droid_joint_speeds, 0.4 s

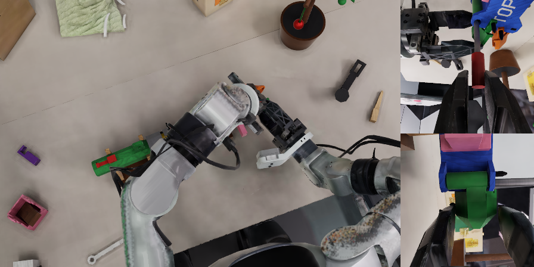R joints -40 -69 91 -13 -6 21 -54, 324 -162 91, 93 37 1, 0 -5 100, 39. L joints -108 10 -77 40 93 -62 19, 313 -131 172, 20 -53 -83, 94 33 1, 12. Camera 66 65 940, 28 -10 -96, -33 -94 0

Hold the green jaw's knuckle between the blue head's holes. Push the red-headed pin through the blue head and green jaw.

[0.00, 0.00, 0.00, 0.00, 0.00, 0.00, 0.00, 0.56, 0.06, 0.01, -0.02, -0.04, 0.01, 0.05, -0.03, 0.89]
